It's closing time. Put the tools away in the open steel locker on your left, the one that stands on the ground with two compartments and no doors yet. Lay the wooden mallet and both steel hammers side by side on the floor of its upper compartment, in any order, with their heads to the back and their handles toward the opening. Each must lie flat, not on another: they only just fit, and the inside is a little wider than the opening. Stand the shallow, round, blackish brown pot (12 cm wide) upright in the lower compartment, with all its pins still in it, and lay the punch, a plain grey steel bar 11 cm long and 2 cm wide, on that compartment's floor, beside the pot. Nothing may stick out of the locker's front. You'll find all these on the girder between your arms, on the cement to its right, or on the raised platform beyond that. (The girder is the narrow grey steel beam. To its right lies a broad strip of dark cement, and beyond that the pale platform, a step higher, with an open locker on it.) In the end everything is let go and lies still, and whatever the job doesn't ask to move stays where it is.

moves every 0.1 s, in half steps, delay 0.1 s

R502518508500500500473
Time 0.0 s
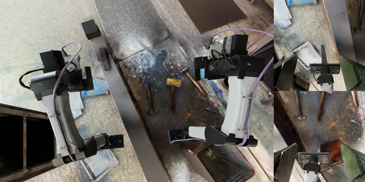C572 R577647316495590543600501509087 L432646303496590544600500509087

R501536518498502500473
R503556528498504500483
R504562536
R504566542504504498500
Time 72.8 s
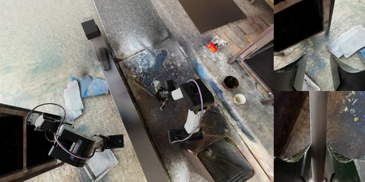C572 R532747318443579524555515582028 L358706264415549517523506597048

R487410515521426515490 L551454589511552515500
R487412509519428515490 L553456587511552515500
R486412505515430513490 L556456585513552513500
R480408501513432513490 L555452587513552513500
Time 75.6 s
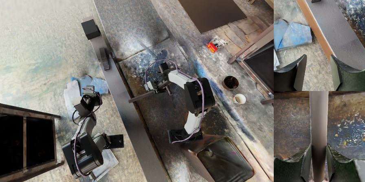C572 R529725320452586480466503594028 L430710312508548587600496493048

R480464493499500514490 L570446532520542501500
R484484491497500512490 L576444532520544501500
R490496493496500508490 L582442532520546499500
R494502498 L572442532520542499500
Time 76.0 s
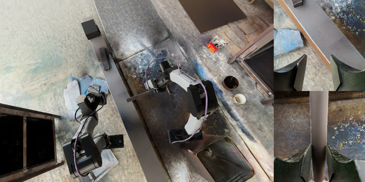C572 R527719320448583480465500594028 L441709314524547585597495475048

R498504500 L577442530522544497500
R500504502 L583440528522546497500
R500504502 L575440526522542497500
R502504502 L579436524522544497500
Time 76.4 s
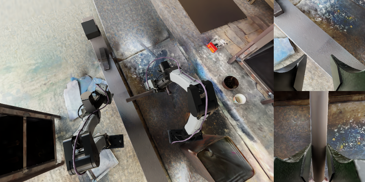C572 R527719319446582480465500594028 L452708315540545580590494458048

R502504502 L583434522522546497500
R502504502 L575440520520542497500
R502504502 L579440514520544495500
R502504502 L586442509518546495500
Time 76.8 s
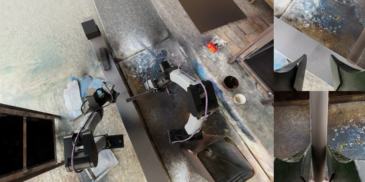C572 R526719319446582480465500594028 L463705316554543572582494442048

R502504502 L578442508518540495500
R502504502 L582446502518544493500
R500504502 L584452496518546493500
R502504502 L582454496516544493500
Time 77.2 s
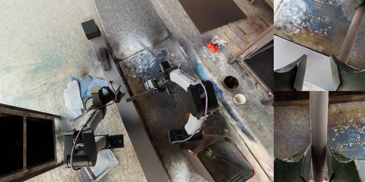C572 R526719319446582480465500594028 L473704316566542562570494429048

R502504502 L583460490518544493500
R500504502 L579466488518542493500
R500504502 L577472488518542493500
R500504502 L560466497520534493500
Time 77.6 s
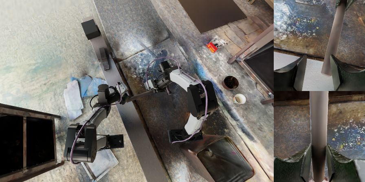C572 R526719319446582480465500594028 L484707311577542548556492418048

R500504502 L550460505522528491500
R500504502 L544456510524526491500
R500504500 L543458512524524491500
R502504500 L539458512522522491500
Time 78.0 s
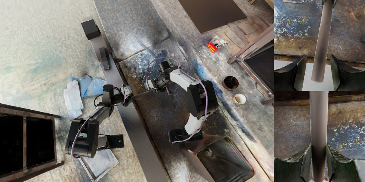C572 R526719320446582480465500594028 L490710308581543540548491412048

L537456514525520489500
R502504498 L533454516523520489500
R500504498 L533454516523520489500
L533456514523520489500
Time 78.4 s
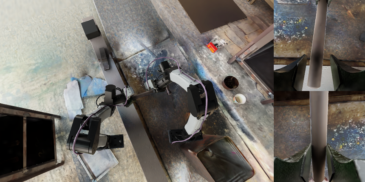C572 R526719320446582480465500594028 L493712307583543536543492410048

L533454514523518489500
L529452518521516489500
L525448519521514489500
L521448519521512489500
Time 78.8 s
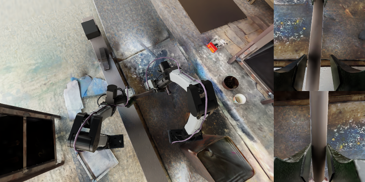C572 R526719320446582480465500594028 L494713306584543533540493409048

L521448519521512489500
L521448517519512489500
L521448517519512489500
L517454515519510489500
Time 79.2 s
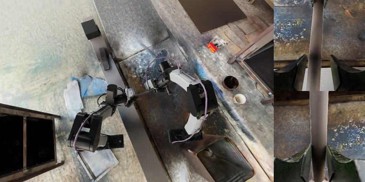C572 R526719320446582480465500594028 L495712307585542533539494408048

L511464511514506493500
L506474504510504495500
L504482504506502498500
L502488504
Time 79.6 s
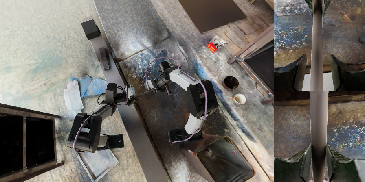C572 R526719320446582480465500594028 L497708308587537532535498406048

L500496502
hold
L498504498
L498506498
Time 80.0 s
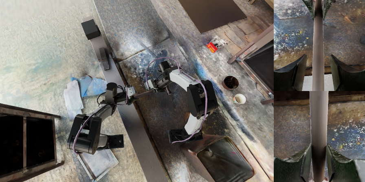C572 R526719320446582480465500594028 L497706309588535532534500406048

L498506498
L498506498
L498506498
L498506498
L496506498
L498504500
L498504500
hold
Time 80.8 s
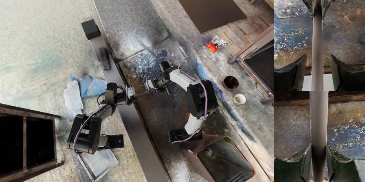C572 R526719320446582480465500594028 L497706309588536532534499406048

hold
hold
L508516506498498502512
L517528511498498502512
L527544515498498504508
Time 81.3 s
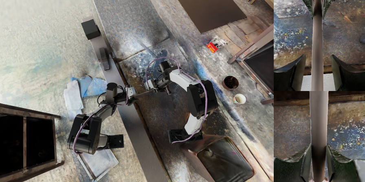C572 R526719320446582480465500594028 L498707309588536532534499406056

L527552521
L521540525
L517528527502494498500
L515522525502494498500
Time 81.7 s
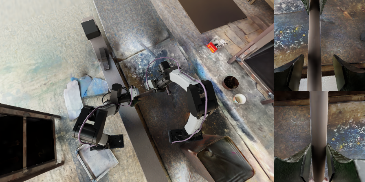C572 R526719320446582480465500594028 L501715309587540530533498406060

L513522521
L511524517
L507518514
L507516512
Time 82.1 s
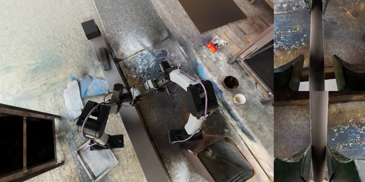C572 R526719320446582480465500594028 L503717310586540531534499406060

L505518510
L507522510
L506524508
L506516508
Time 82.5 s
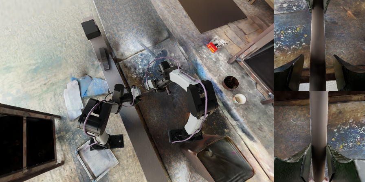C572 R526719320446582480465500594028 L504719311586540531534500406060

L504512506
L504510506
L502510504
L502512504
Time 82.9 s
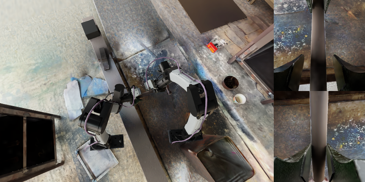C572 R527720320447582480465500594028 L504720312586539532534500406060

L502512504
L502510502
L502506502
hold
